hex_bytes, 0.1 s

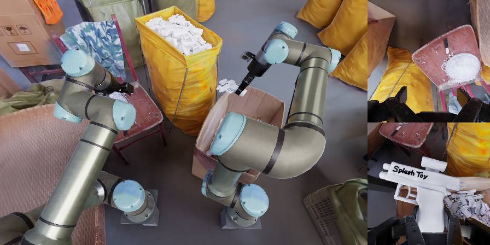R 261 678 654, -35 93 -6, 52 25 82, 47. L -283 597 570, 3 88 48, -100 1 4, 88. Camera 1419, -1 82 57, 100 2 0

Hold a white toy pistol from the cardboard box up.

81171B7A28178328B8EA2800800800800800800000
